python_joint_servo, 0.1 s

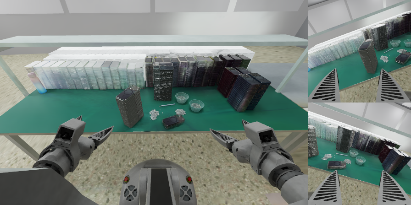R joints -156 6 6 -166 -20 -25 16, 107 -271 292, 92 -3 -40, 10 -95 30, 119. L joints 168 46 -24 -165 -25 20 34, 112 261 307, 93 0 -38, -13 -94 -32, 119. Base. Camera -225 26 688, 78 0 -63, 0 -100 0
right.servo_j([-2.715, 0.110, 0.101, -2.903, -0.345, -0.430, 0.275])
right.gripper.move(0.119)
left.servo_j([2.936, 0.795, -0.410, -2.877, -0.440, 0.352, 0.600])
left.gripper.move(0.119)
base.move(0.000, 0.000, 0.000)

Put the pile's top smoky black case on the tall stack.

base.move(0.008, -0.006, 0.000)
